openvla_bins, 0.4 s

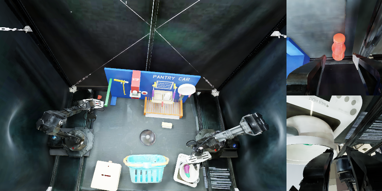R 352 464 1071, 13 81 56, 98 -21 7, 21. L -355 37 1306, 3 -8 100, -99 -10 2, 48. Camera 1244, 5 -44 -89

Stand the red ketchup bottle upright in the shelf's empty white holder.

127 118 121 128 128 128 91 128 127 137 129 129 128 207
